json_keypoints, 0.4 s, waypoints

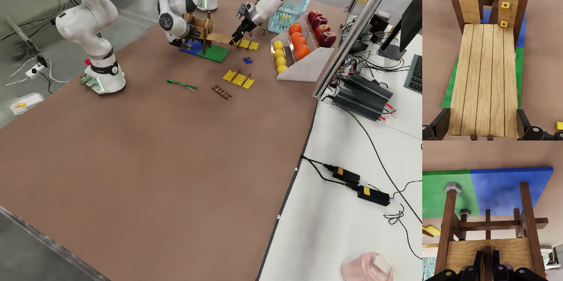R 212 -47 136, -8 82 -56, -100 -9 1, 13. L 411 57 110, -56 -15 -81, -24 97 -2, 79. Camera 861 -1141 862, -23 53 -82, 88 47 6
{"right": {"points": [222.4, -145.4, 203.3, 229.0, -45.1, 135.6, 195.7, -48.2, 136.0]}, "left": {"points": [479.2, 75.1, 207.7, 399.6, 104.9, 109.6, 423.3, 8.8, 111.1]}}

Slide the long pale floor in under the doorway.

{"right": {"points": [222.4, -145.4, 203.4, 229.2, -45.2, 135.7, 195.7, -48.3, 136.1]}, "left": {"points": [473.9, 61.4, 208.1, 399.1, 91.6, 109.1, 414.4, 5.5, 109.9]}}
